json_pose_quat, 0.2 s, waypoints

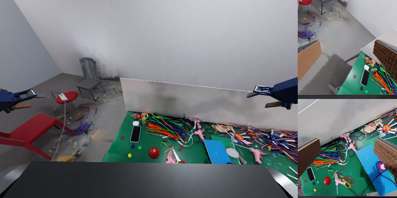R 351 -516 512, 53 -4 -85, -50 -82 -27, 75. L 336 525 511, 77 1 -64, 34 -85 41, 75. Base. Camera 16 -1 822, 74 0 -68, 1 -100 1
{"right": {"position": [0.351, -0.516, 0.512], "rotation": [0.062, -0.917, 0.290, -0.268], "gripper": 0.075}, "left": {"position": [0.336, 0.525, 0.511], "rotation": [0.115, 0.869, 0.251, 0.411], "gripper": 0.075}, "base": [0.000, 0.000, 0.000]}

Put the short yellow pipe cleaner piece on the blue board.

{"right": {"position": [0.370, -0.518, 0.514], "rotation": [0.029, -0.930, 0.254, -0.265]}, "left": {"rotation": [0.114, 0.869, 0.251, 0.412]}}
